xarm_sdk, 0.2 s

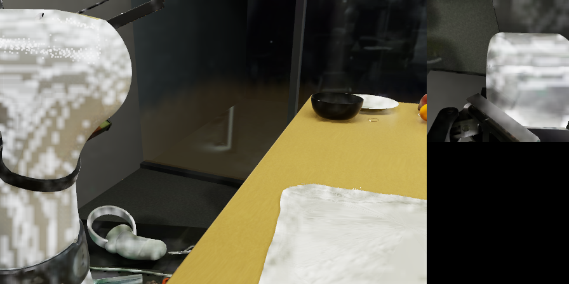R 294 179 7, 7 32 -94, -97 23 1, 84. Camera -327 -229 344, 93 5 -35, 5 -100 0
arm.set_servo_cartesian([293.6, 179.4, 6.7, 179.4, 19.2, -103.3])
arm.set_gripper_position(814)

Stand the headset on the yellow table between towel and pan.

arm.set_servo_cartesian([313.6, 117.9, 74.6, 180.9, 23.8, -114.9])
arm.set_gripper_position(428)
